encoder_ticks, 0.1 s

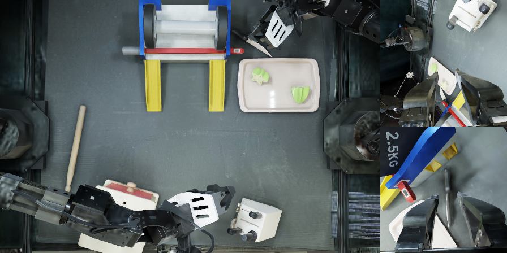R joints -57 7 34 48 36 -55, 272 -177 56, 4 53 -85, 80 -52 -29, 28. L joints -21 13 1 38 38 27, -116 -80 223, 11 -75 -65, -27 61 -74, 27. Camera -1 1 854, 3 -1 -100, 1 -100 1
1395,2133,2440,2588,2455,1422,28,1809,2192,2054,2480,2482,2358,27

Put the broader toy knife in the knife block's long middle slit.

1393,2129,2440,2587,2456,1423,29,1819,2180,2081,2525,2477,2395,28
